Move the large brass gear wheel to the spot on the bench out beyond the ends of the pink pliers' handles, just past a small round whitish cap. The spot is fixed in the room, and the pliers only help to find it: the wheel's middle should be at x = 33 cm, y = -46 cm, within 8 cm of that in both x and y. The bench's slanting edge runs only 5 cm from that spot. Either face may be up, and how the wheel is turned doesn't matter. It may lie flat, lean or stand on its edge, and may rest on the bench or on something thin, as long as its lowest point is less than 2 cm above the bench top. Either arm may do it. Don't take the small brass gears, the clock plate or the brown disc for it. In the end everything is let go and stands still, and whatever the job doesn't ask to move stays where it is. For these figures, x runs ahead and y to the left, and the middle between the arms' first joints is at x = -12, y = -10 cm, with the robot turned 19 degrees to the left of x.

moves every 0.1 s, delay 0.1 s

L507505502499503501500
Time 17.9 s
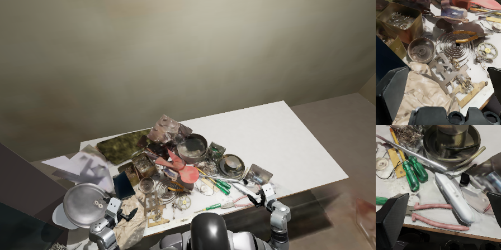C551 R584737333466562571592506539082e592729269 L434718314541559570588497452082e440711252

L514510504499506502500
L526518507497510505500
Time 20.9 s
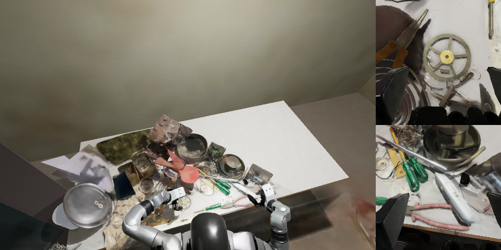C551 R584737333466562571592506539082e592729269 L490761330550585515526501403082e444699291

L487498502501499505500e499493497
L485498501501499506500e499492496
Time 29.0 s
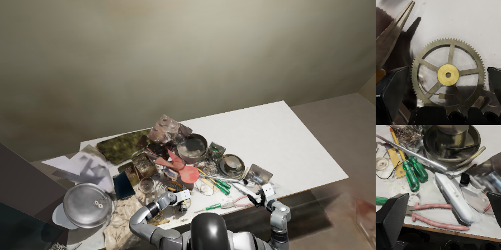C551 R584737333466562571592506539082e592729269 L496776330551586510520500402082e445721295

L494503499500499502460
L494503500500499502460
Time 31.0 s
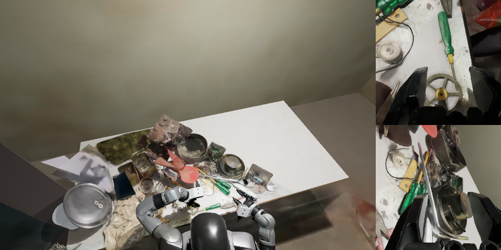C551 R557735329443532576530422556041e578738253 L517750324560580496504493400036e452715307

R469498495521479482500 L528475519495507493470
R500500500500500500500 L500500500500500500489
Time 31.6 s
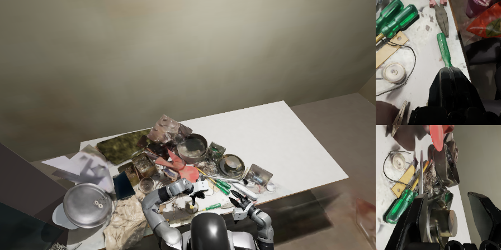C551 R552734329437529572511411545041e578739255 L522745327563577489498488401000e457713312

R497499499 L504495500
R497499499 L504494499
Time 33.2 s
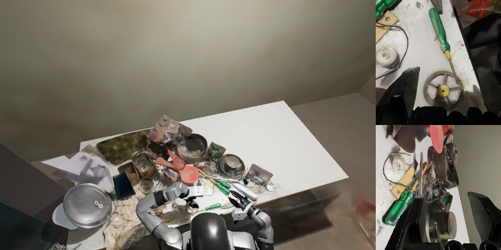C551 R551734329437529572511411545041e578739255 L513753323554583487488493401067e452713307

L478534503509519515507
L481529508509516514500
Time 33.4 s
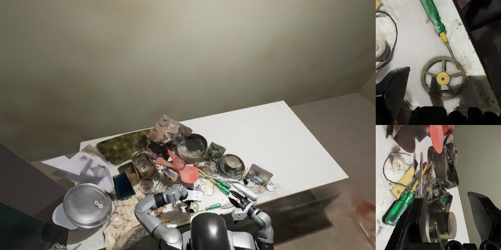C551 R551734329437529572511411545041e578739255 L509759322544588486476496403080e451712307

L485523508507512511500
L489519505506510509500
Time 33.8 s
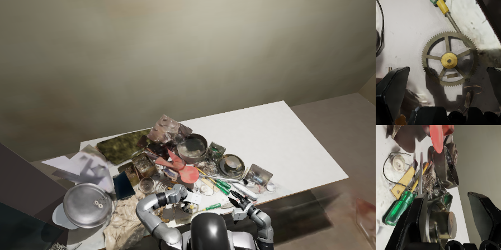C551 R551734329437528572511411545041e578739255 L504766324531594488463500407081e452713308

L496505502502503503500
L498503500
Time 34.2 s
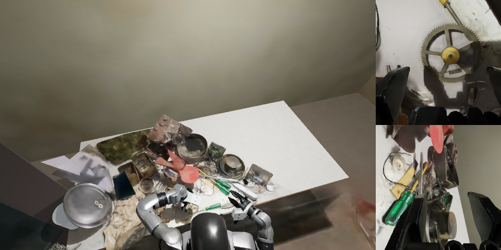C551 R551734329437528572511411545041e578739255 L502768325528595488460500408081e452713308

hold
L497507498496500499500
L495512497491500497500
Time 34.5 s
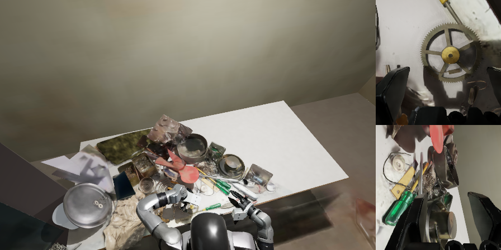C551 R551734329437528572511411545041e578739255 L502768325528595488460500408081e452713308

L496516497492500498500
L498516498496500499500
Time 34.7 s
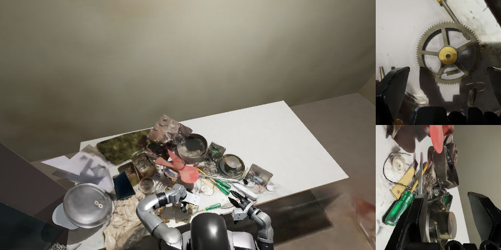C551 R551734329437528572511411545041e578739255 L501770325529594484460497408081e452714307

L501514497
L500514499
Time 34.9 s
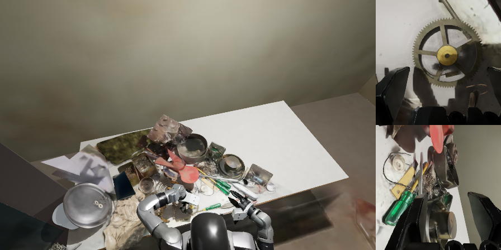C551 R551734329437528572511411545041e578739255 L501772324530594481460495409081e453715307

L504509498
L506506496
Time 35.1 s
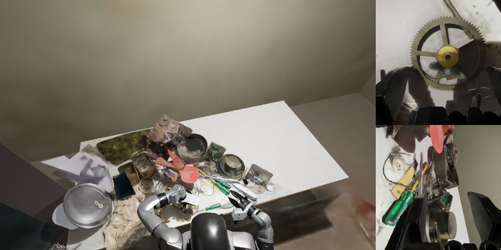C551 R551734329437528572511411545041e578739255 L502775324530594481459495409081e453717308

L507503495
L507502494
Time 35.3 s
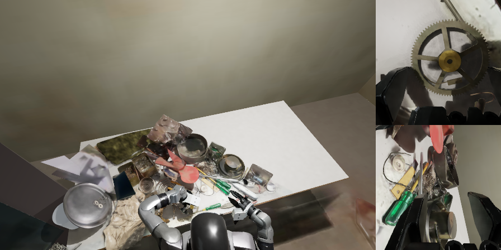C551 R551734329437528572511411545041e578739255 L503775324530594482460495409081e454717308

L506502494
L504502495
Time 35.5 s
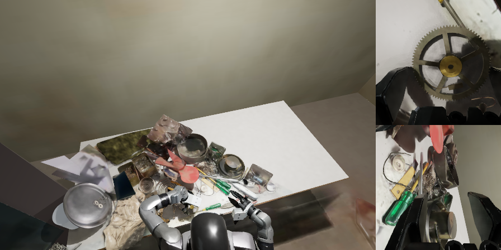C551 R551734329437528572511411545041e578739255 L504776324530594483460496408081e454718308

L502502496
L501502496
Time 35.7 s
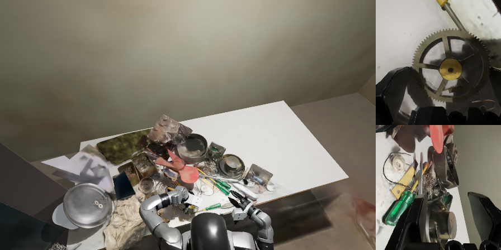C551 R551734329437528572511411545041e578739255 L505776323530594483460496408081e455718309

L501502496
L500502496
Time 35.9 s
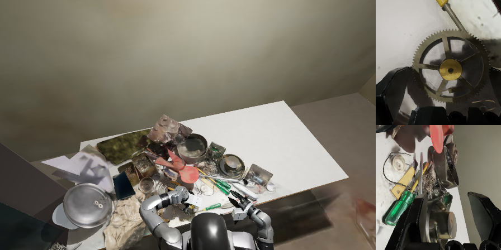C551 R551734329437528572511411545041e578739255 L505776323530594483460496408081e455718309

L500502496
L500502496
L500502496
L500502497
L500502496
L501502494
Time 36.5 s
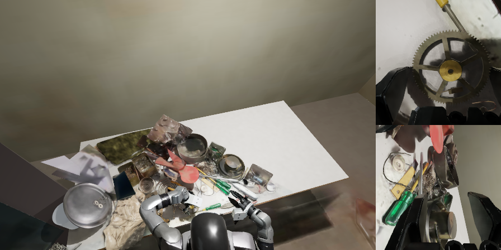C551 R551734329437528572511411545041e578739255 L505776323530594483460496408081e455718309

L501502494
L501502495
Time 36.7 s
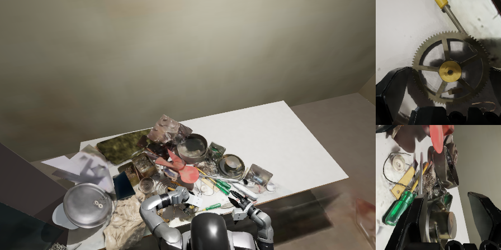C551 R551734329437528572511411545041e578739255 L505776323530594484460497408081e455718309

L500502496498500500460
L500502496498500500460
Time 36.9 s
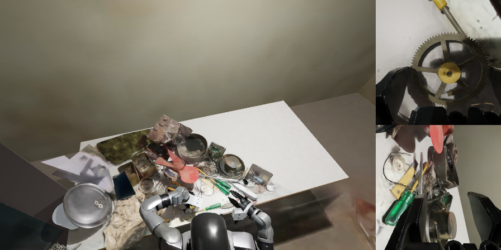C551 R551734329437528572511411545041e578739255 L506776323530594484460497408078e455718309

L499501496498500500460
L499502497498500500460
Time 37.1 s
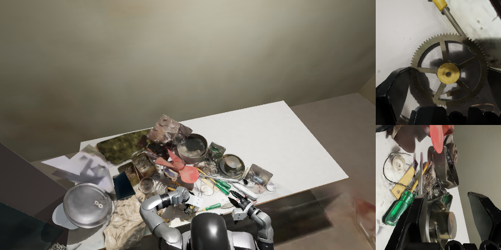C551 R551734329437528572511411545041e578739255 L506776323530594484460497408076e455718309

L499502496498500500460
L499502497
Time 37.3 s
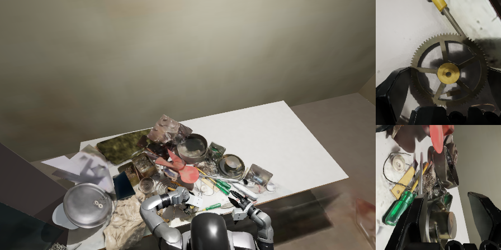C551 R551734329437528572511411545041e578739255 L506776323530594483460497409076e455718309

L499501497
L499501497
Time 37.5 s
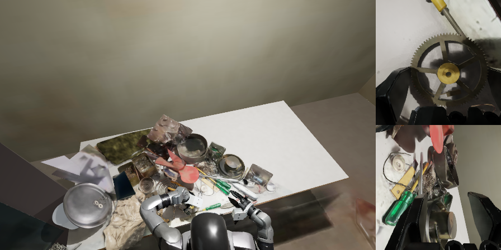C551 R551734329437528572511411545041e578739255 L506776323530594483460497409076e455718309

L499502497
L499502497
L499501497
L499501497
L499501497
R498500500501499499500 L499499497
R497500500502498498500 L499498497
R494500499503496497500 L501492495498498500490
R493501499505495495500 L503487495499497500490
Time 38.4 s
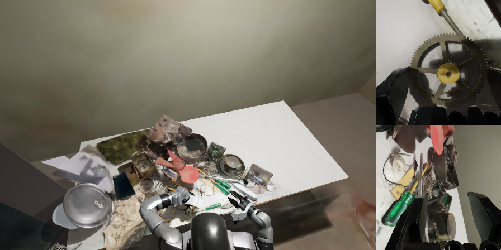C551 R551734328436528571509410544041e578739255 L506775322530594482460495409076e455718309

R490501499506494494500 L508476494499495499490
R489501499507493493500 L512468495500494498490
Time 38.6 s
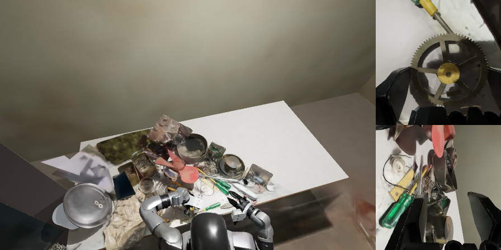C551 R550734328435528570506409542041e578739255 L506775320530593480461493408076e455718309

R488501498508492493500 L515458492500491497490
R488501498508491492500 L518452490500489497490
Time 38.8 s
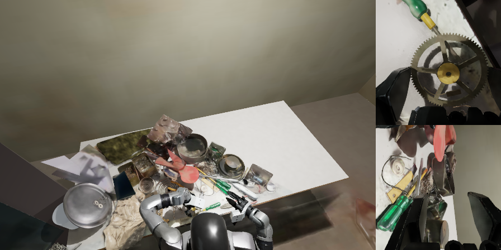C551 R547734328432527568500407537041e578740256 L508768318531593480465492407076e455716310

R487501498508491492500 L523450498499488497490
R487501498508492492500 L526451506498488497490
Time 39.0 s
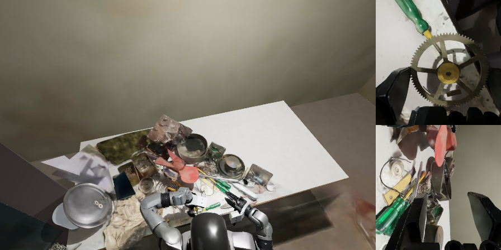C551 R545733327430527566493405531041e579740257 L512760316534592481471492405076e457714311

R489502498507493493500 L527458521498488498490
R490501499507493494500 L528464532498487498490
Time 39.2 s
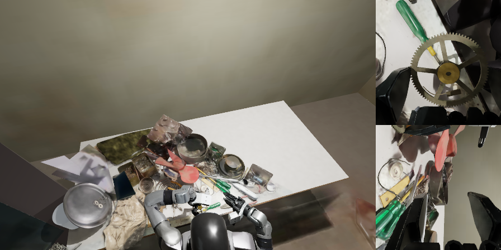C551 R544733327428527564489404527041e579740258 L516754316536591482474491404076e460712314

R492501499505495496500 L525472536499489498490
R493501500504496496500 L522478535499490498490
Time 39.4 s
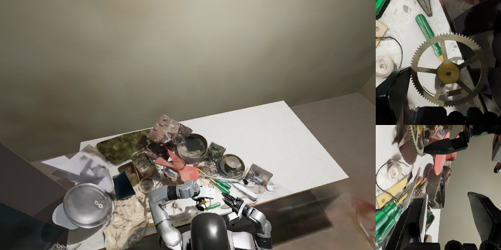C551 R541733326426526562484404522041e579741260 L522747322538591483482490402076e467708318

R495501500503497497500 L517484530500493498490
R496500500502498498500 L515486527501494498490
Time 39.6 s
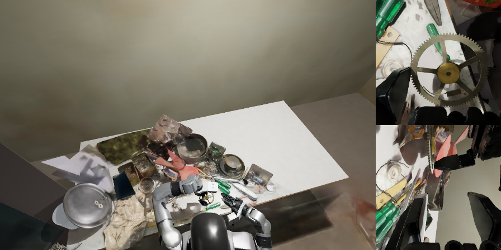C551 R541734326425527561481404519041e579741260 L526744327540590482486487402076e471706319

R498501500 L510488521502496498490
L508489517503497499490
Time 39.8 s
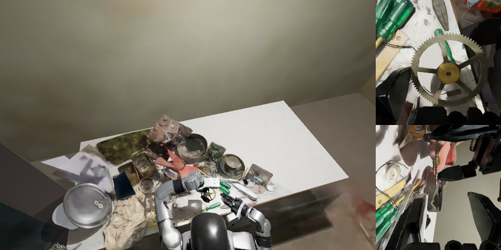C551 R540734326425527561480404518041e579741261 L528742330541590482489486402076e473704320

L504492512503498499490
L503493508503499499490
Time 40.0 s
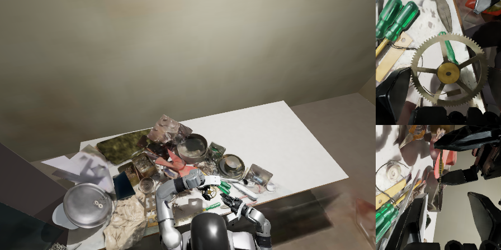C551 R540734326425527561480404518041e579741261 L529741332541590482490485402076e474703320

L501494507504499499490
L501494506504499499490
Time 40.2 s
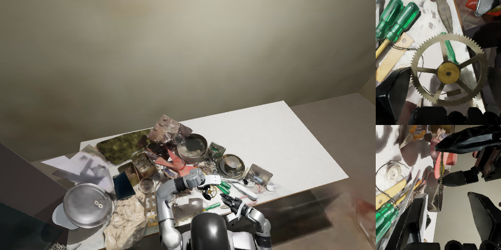C551 R540734326425527560480404518041e579741261 L529741332541589482490485402076e475703320

L501494506504499499490
L501494507503499499490
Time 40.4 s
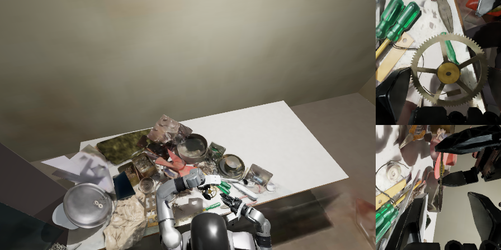C551 R540734326425527560480404518041e579741261 L529741333541590483490485402076e475703320

L501494506503499499490
L501496504
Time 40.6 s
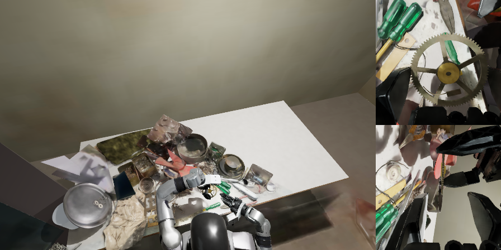C551 R540734326425527560480404518041e579741261 L529741333541590484491487401076e475703320

L501498502
L500499501
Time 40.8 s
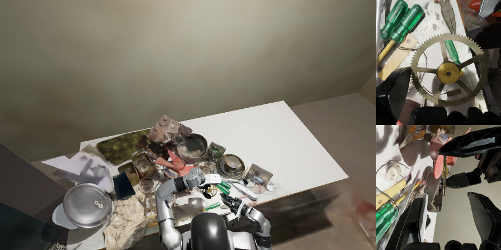C551 R540734326425527560480404518041e579741261 L529740334542590485491488401076e475702320

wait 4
R493502504
R486504509
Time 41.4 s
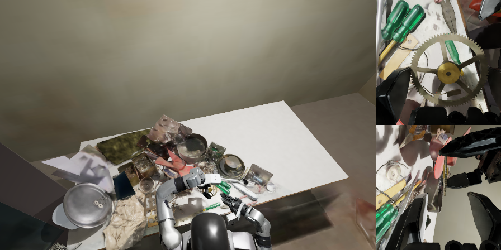C551 R540734326425527560480404518041e579741261 L529740334542590485491488401076e475702320

R482506512
R482508512
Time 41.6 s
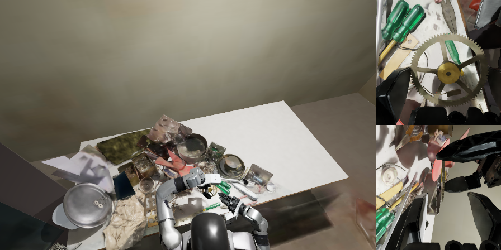C551 R537734328424526560480403516041e577743263 L529740334542590485491488401076e475702320

R485508509499500499484
R488507507499500499484
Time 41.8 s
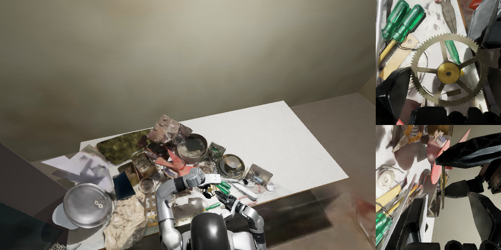C551 R533735330425526560480403516038e575744265 L529740334542590485491488401076e475702320

R493505504499500499466
R497503502499500500474
